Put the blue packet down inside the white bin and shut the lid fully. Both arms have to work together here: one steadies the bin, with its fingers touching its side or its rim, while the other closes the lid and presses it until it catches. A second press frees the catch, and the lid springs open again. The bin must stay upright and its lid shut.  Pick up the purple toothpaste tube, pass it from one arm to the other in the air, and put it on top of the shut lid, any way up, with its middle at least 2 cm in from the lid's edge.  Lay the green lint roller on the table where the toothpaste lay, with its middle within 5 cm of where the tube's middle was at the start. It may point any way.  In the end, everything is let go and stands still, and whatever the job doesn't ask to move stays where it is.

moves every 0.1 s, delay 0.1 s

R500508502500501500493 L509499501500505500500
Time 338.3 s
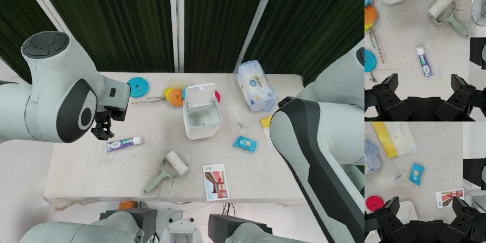C567 R571641305500600503492503400085e561560185 L447644314501600502490502400085e436560195

R501517504500502500493 L519498503500510500500
R502538509500505500500 L541496507500520500500
R503552513499507500500 L555495510499528500500
R503562516499508500500 L565494512499531500500
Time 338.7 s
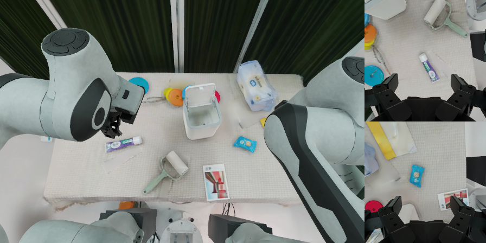C567 R572655307500600502485502401078e562558193 L462642316501600502462502408085e434558200

R502561517500508500500 L564493512499532500500
R502561517500508500500 L564492512499532500500
R502562516500508500500 L564493511499532501500
R503562516500508500500 L564493512499532501500
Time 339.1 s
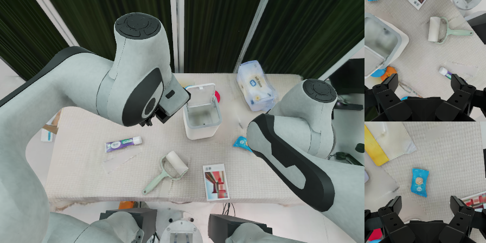C567 R573682314500600501473501404078e563553217 L489639321501600501422501438085e436554215

R503561515500507500500 L564493512499532500500
R502550510500504500500 L554493511499527500500
R501542507 L545494509499523501500
R500525503 L528496505499515501500
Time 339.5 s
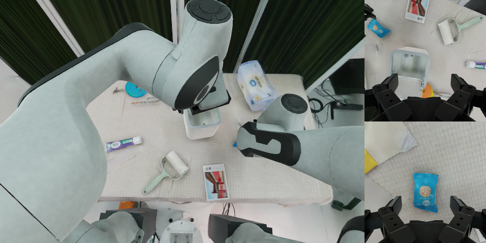C567 R574704317500600500466500406078e566555241 L513637325501600500403501476085e442552228

R500516502 L518498504500509500500
R501505502 L505499502500504500500
R501502501
hold
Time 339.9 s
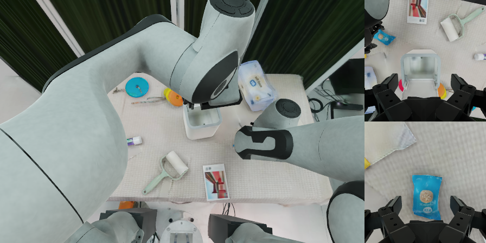C567 R574708317500600501466501406078e567557248 L517636326501600500401501483085e444552232

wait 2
R500506501
R500511500
R500515500
R501515500
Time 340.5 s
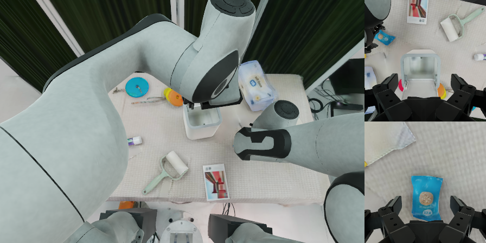C567 R573712317500600501467501406078e568558251 L518636326500600500401500483085e444552232

R501511501
R501508501
R500503501499500500460
R500502501499500500460
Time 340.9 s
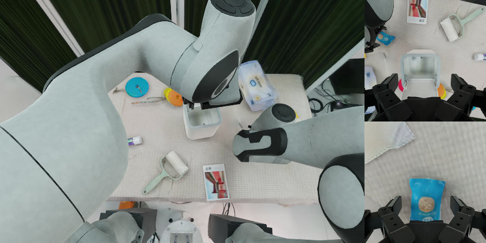C567 R574716317500600500467500406074e568560255 L518636326500600500401500483085e444552232

R500501501500500500460
R500501500500500500460
R500500499500500500460
R500500499500500500460
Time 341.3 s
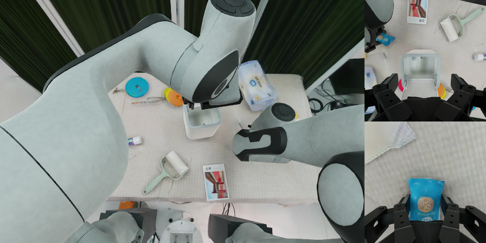C567 R574716318500600500466500406045e569560256 L518636326500600500401500483085e444552232

R500501499500500500460
R500501499500500500460
R500501499500500500460
hold
